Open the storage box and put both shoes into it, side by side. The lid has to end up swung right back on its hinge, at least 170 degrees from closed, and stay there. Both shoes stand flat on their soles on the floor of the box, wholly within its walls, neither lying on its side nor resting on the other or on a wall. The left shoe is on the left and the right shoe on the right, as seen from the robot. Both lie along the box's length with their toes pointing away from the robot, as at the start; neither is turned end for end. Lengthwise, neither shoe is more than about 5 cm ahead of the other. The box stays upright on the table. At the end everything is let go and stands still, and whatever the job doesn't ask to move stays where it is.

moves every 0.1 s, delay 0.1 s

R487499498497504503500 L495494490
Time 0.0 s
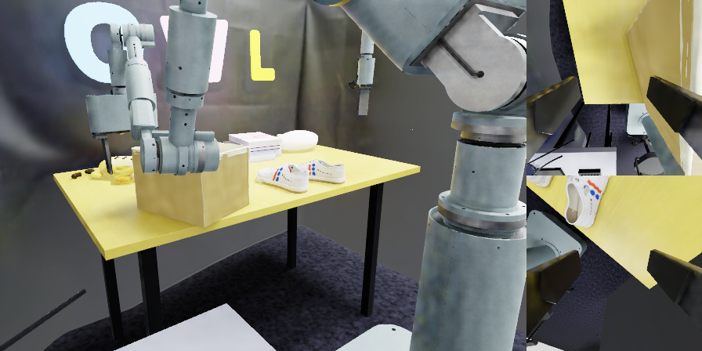C516 R593541575498600497521503598088e675493578 L420563467500600500581500559087e455543412

R473496497495508506500 L491487482
R457495495492512510500 L482480469
R443494494489516513500 L477474458
R436493493487518514500 L474471453
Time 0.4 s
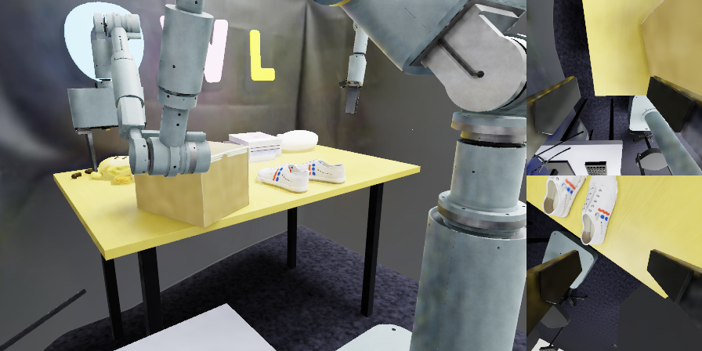C516 R580540573487598488534516593088e669498578 L415558454501600498580500559087e450542407

R432492492487519515500 L472469451
R432492491487519515500 L471468449
R432492491486519515500 L471468449
R436493492487519515500 L472470450
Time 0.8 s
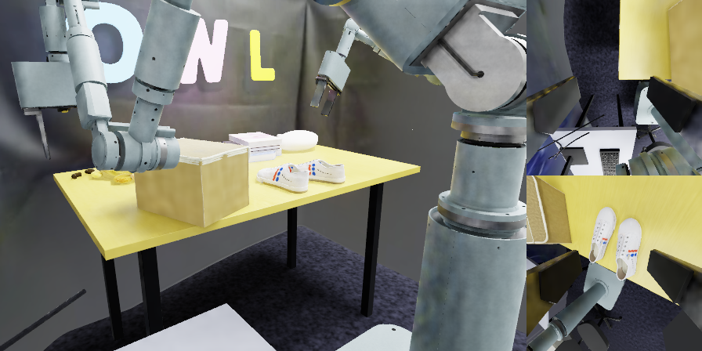C516 R550537569460589476553543573088e658507575 L403545431502600498580500559087e439537399

R440493493488517514500 L473472453
R451494493490513511500 L477477462
R460494494492511509500 L482481471500500501500e479484474
R472495495494508506500 L488486480e484487475
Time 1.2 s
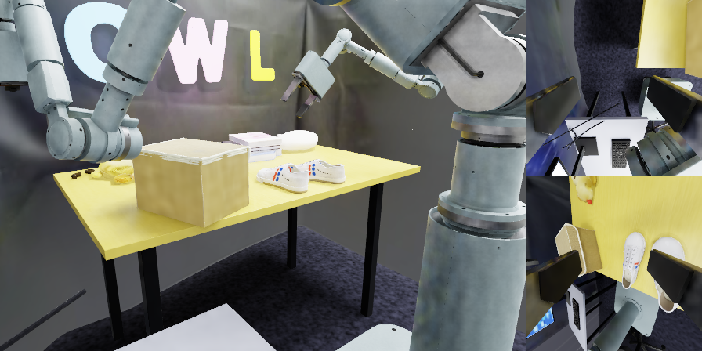C516 R529535566441576474558563552088e650517570 L393534414501600499580500560087e429531391

R482497497496505504500 L492491486
R490497499499502503500 L496496495
R497498500
R499497500 L500500503
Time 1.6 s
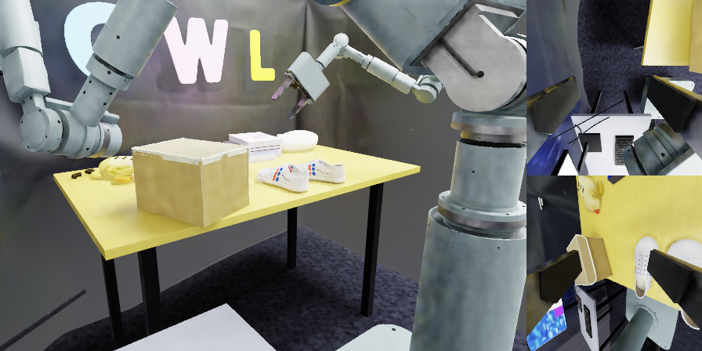C516 R520535565434571475558569542088e646521567 L389530407500600499580501560087e425527384

R499497501 L501500503
R499498501 L501500502
R499498501
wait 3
L499500498500499500500e500500498
L497501491499497500500e499499491
L494501482497495500500e497497482
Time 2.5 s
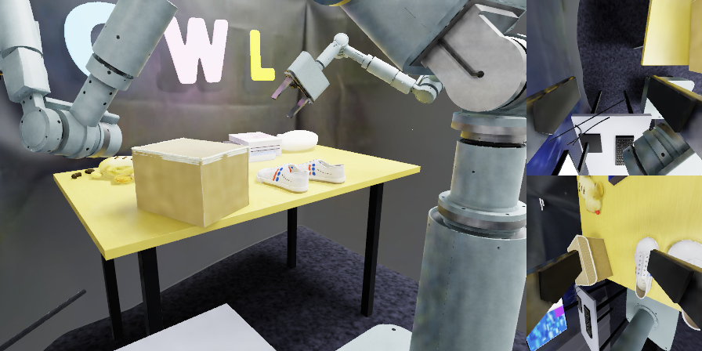C516 R520534566433570475558570542088e646521567 L389530407500600499580500560087e425527384

L491500472496492500500e496495473
L489498463495489501500e495492465
L488496455494488501500e495488458
L486491450493486502500e494483452
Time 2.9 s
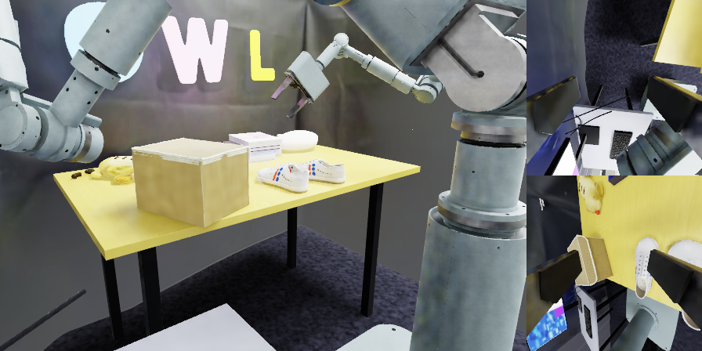C516 R520534566433570475558570542088e646521567 L385530396500600494573504568087e423525373

L484484445492484504500e493476448
L483478444492484505500e494469447
L483470445491484506500e493461448
L483461449491484507500e492452450
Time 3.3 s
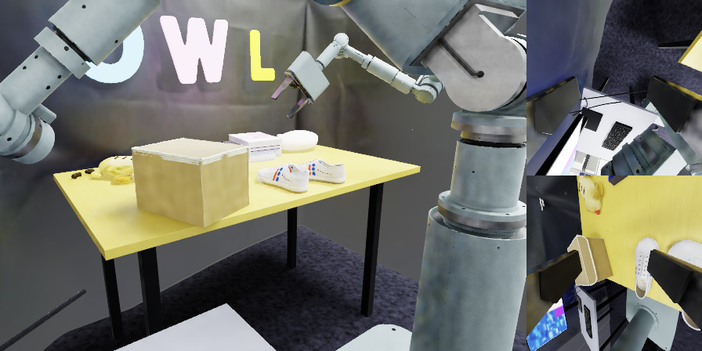C516 R520534566433570475558570542088e646521567 L378522371497598482552517583087e420512349

L482452456491485509500e492444455
L481444465491487511500e491437462
L481437477492488512500e491431471
L482433493493490512500e489427483
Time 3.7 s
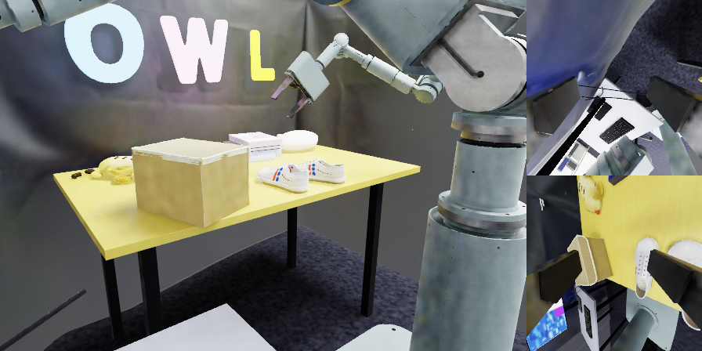C516 R520534566433570475558570542088e646521567 L370500354489594469529533590087e416488331

L483431509493493513500e488423495
L486432528494496514500e487423508
L490439547495499512500e486427523
L495448565496502510500e486431536
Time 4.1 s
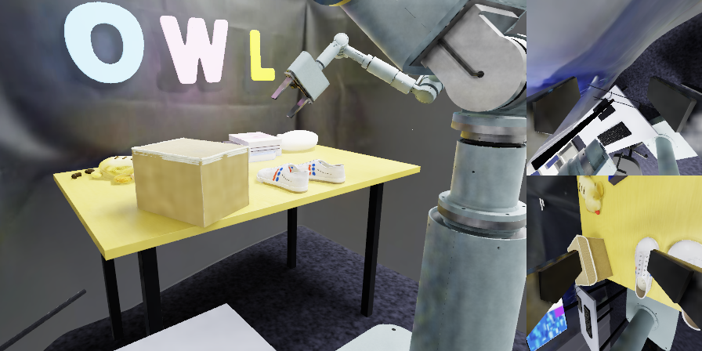C516 R520534566433570475558570542088e646521567 L364474359476589461514543589087e412460329

L502459579498505509500e486439548
L511471592499507507500e487447559
L520486600499509503500e489457569
L531500605499510500500e491467576
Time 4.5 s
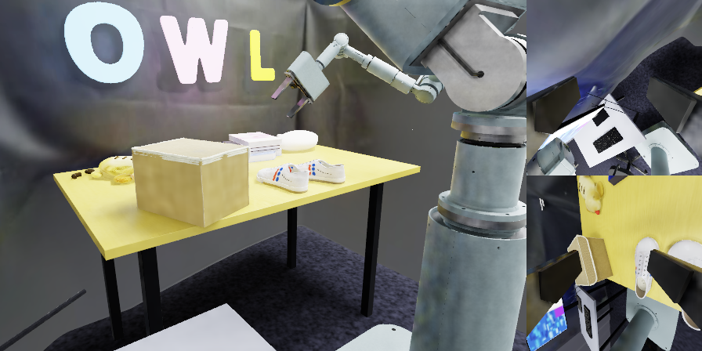C516 R520534566433570475558570542088e646521567 L366456398461584461514547587087e406432352

L543515606499511497500e494479581
L554528602499512495500e498490582
L565536593500511492500e502501580
L573542582499511489500e506510577
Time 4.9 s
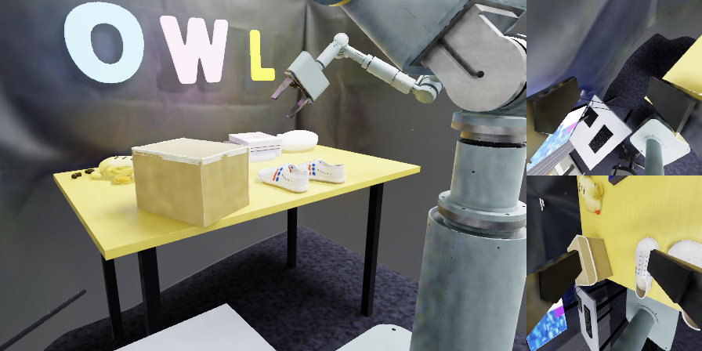C516 R520534566433570475558570542088e646521567 L386463442460586468530545584087e404424386

L580546571498510487500e510516574
L583546558497509487500e513521568
L583543545497508486500e516525561
L583539535496507486500e517528555
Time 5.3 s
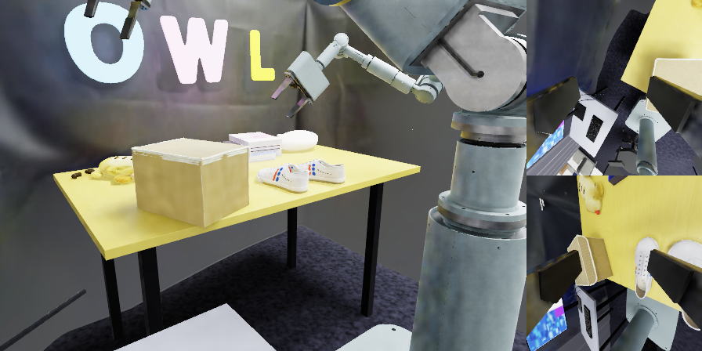C516 R520534566433570475558570542088e646521567 L420482471473592471549539578087e409430416

L577533525496506487500e518527548
L568528516496505488500e517525538
L559522509496504490500e516522531
L547516505497503492500e514518524
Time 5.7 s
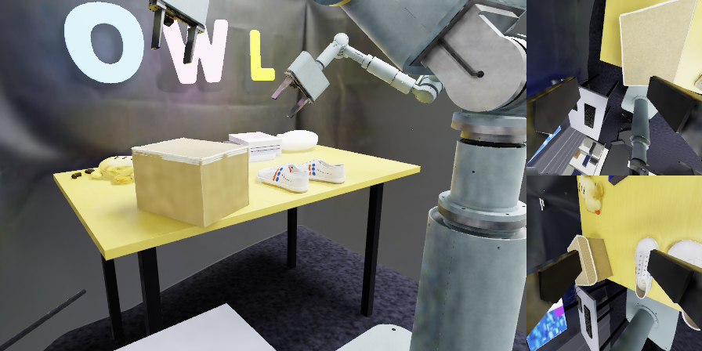C516 R520534566433570475558570542088e646521567 L449495480487594468561533572087e415440434

L534511503497502494500e510513517
L519505501498501497500e506508510
L507502501e502503503
hold
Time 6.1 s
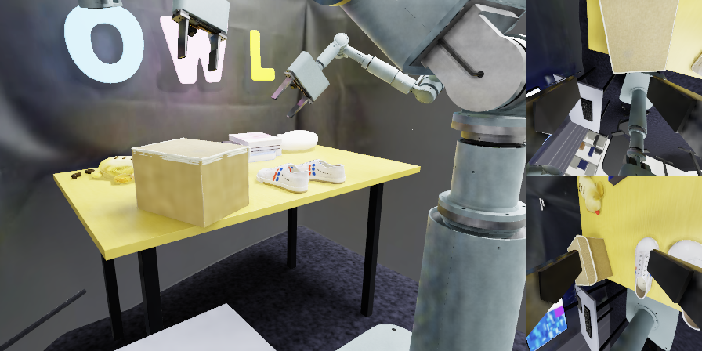C516 R520534566433570475558570542088e646521567 L464499482495593464566530569087e420446441

hold
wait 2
R489504494 L504503495500499499500
R477508489499499502500 L508506490
R463512482497498504500 L505504493
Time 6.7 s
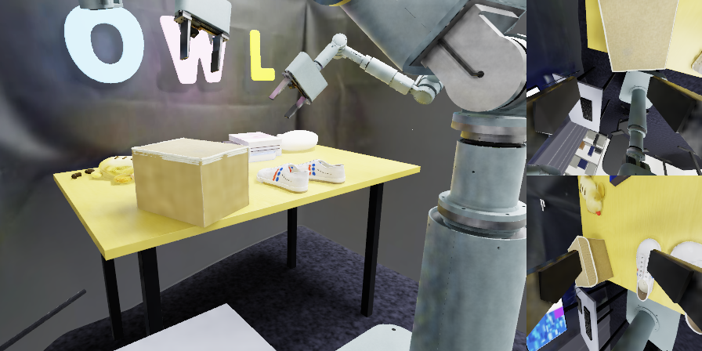C516 R517535564433570475557570543088e643522566 L466501480495593464566530569087e420446441

R453517477497498504500 L501501498
R447519472497497505500
R444519471496497506500
R445519472496497505500
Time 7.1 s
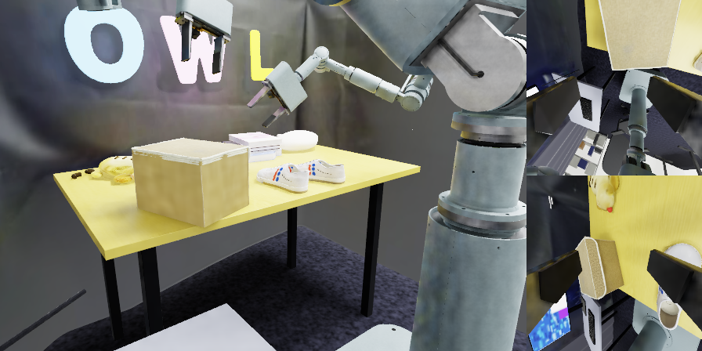C516 R499541557429564471551575542088e631527560 L467501479495593464566530569087e419447441

R445519472496497505500
R445519471496497505500
R445519471496497505500
R447518473496497505500
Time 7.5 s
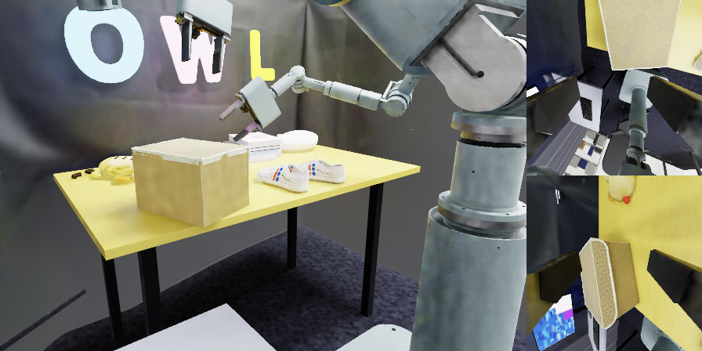C516 R472552544425556464542582539088e612530547 L467501479495593464566530569087e419447441

R449517473497497504500
R457514477497498503500
R464510481497498503500
R475507487498499503500
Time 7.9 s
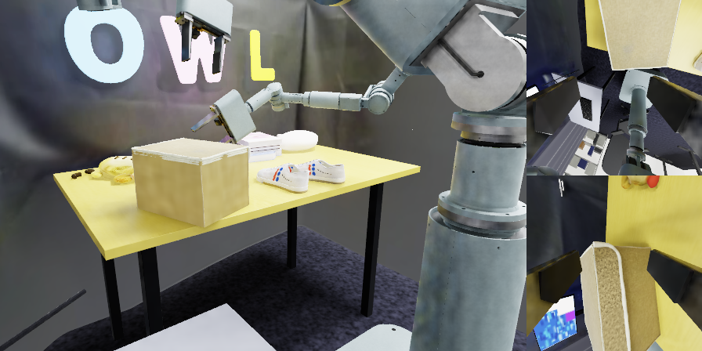C516 R453558534424550459536585537088e596527538 L467501479495593464566530569087e419447441

R484504490
R492502495
R498500499
hold
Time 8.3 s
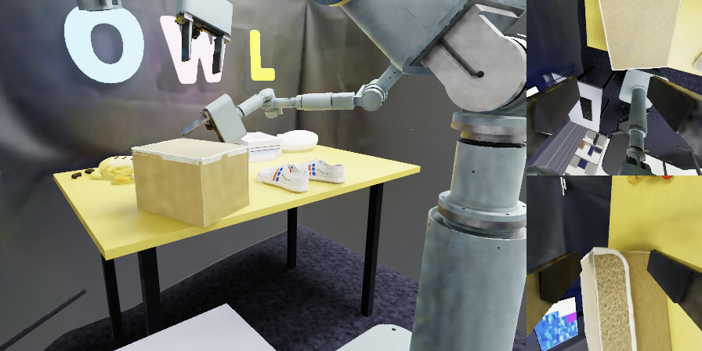C516 R446561530423547458534587536088e589524534 L467501479495593464566530569087e419447441

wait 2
R495500492500499500500
R490500484
R490499483500499501500
R491499484
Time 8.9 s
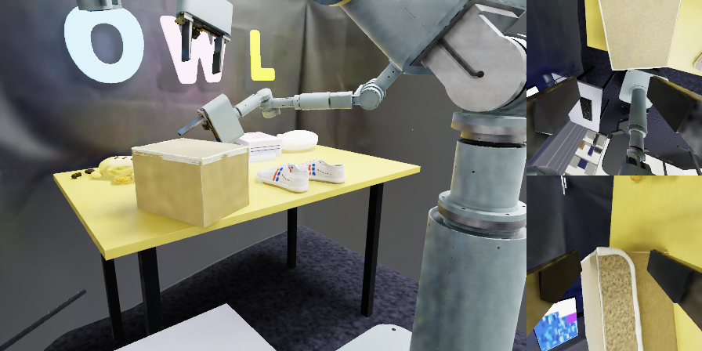C516 R443560527422547458533587536088e587523532 L467501479495593464566530569087e419447441

R495500492
R499500498e499497503
R501493500
R502486500
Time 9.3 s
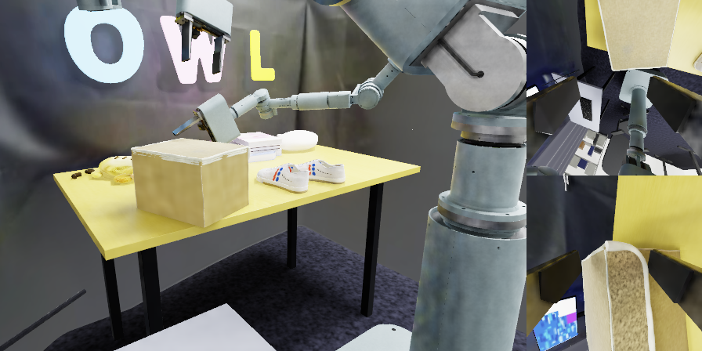C516 R441559523422546457532587537088e586523531 L467501479495593464566530569087e419447441

R502481503
R502476503
R502470503
R501466503499500501500
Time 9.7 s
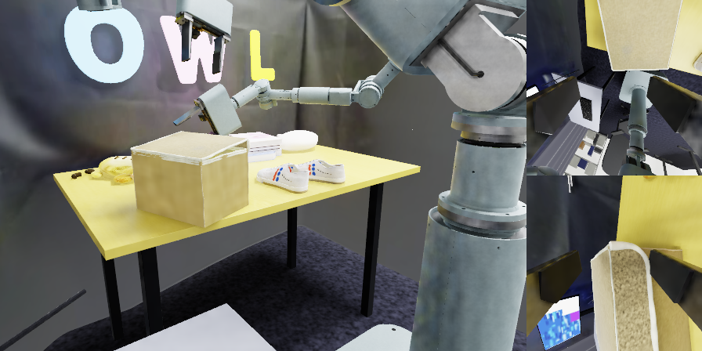C516 R442551524423547457532587536088e587522535 L467501479495593464566530569087e419447441

R500461500498500502500e500490515
R499458498497500502500e499488515
R496457495497499502500
R493454490497500503500
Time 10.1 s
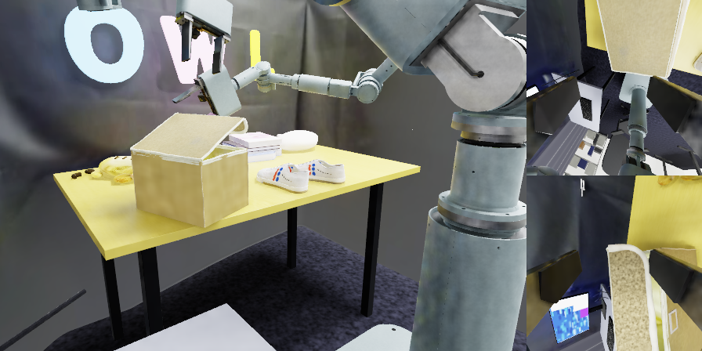C516 R442536524422544456531589534088e587519539 L467501479495593464566530569087e419447441

R490454485496500503500
R488456481496500503500
R485459477496500503500
R483462474496499503500
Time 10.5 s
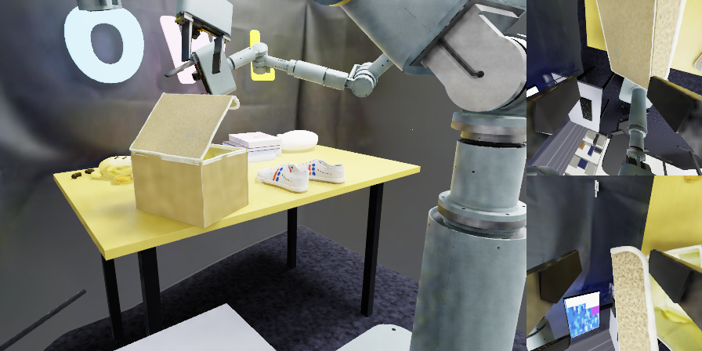C516 R438518518420539453528592529088e583514540 L467501479495593464566530569087e419447441

R483469474496500503500e486484497
R484476475497500502500e489486498
R489484482
R492490487499500501500
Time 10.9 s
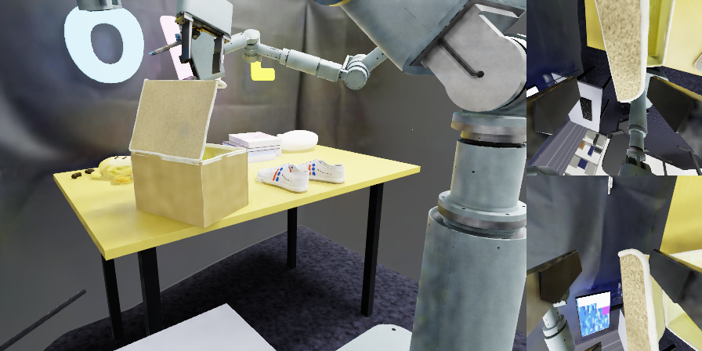C516 R430503507419532451523594523088e576508537 L467501479495593464566530569087e419447441

R496495493
R500499498e501498504
Re502498505
hold
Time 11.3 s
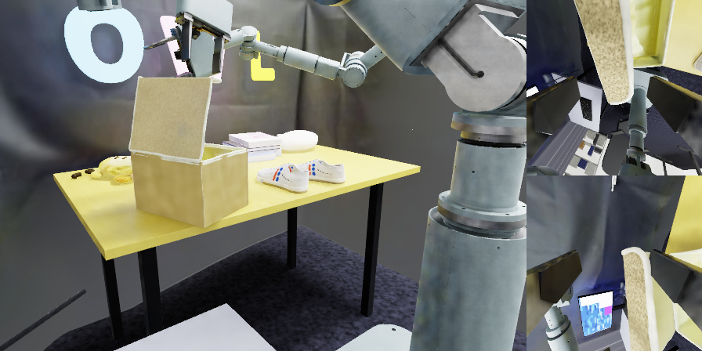C516 R429501504419531451522595523088e575506536 L467501479495593464566530569087e419447441

hold
hold
L499511496500499500500
L498522491
L496527487500498500500
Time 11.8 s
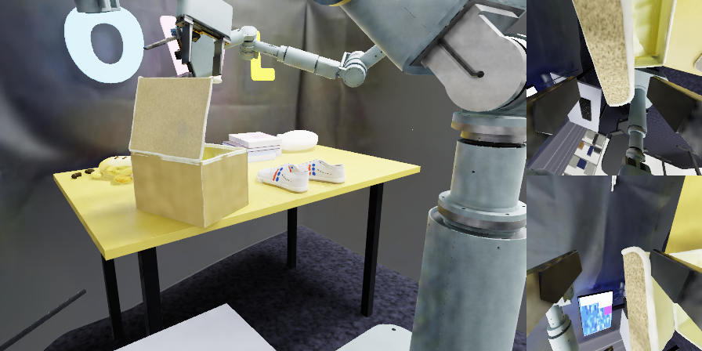C516 R429501504419531451523595523088e575506537 L467504478496593464566529570087e418449439

L496529485
Re502495509 L493517481503499495500
Re503493510 L490503478507498490500
L485496476509498488500
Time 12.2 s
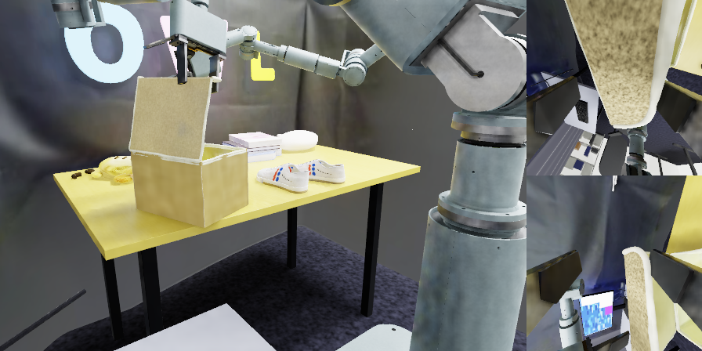C516 R429500503419531451522595522088e575505538 L464513471502595468565523573087e411457429

L483493474510499487500
R510496507 L480495469512499485500
R521492513 L476498465514498484500
R534491520501500499500e528503533 L473505459516498483500
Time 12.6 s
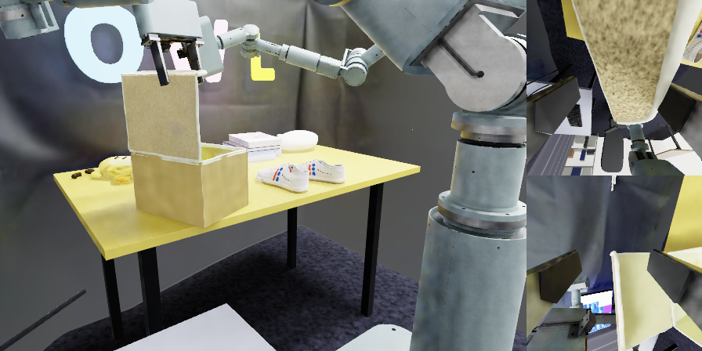C516 R432499505419531451522595523088e578505542 L457511460523596485566496575087e400464400

R544492525e535502539 L472511456517499483500
R551500528504498496500 L473519457516498484500
R554506528506497494500 L473526459516497485500
R555516527508498492495 L475533462515497486500
